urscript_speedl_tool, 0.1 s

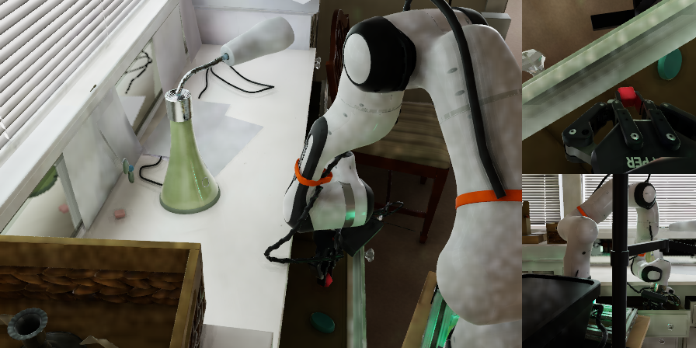R 157 964 808, -1 98 -17, -62 -14 -77, 27. Camera 766, 0 62 78, 100 0 0

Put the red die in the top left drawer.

speedl(in_tool([-0.004, -0.005, 0.030, 0.00, 0.00, 0.00]), a=5)
rq_move(255)
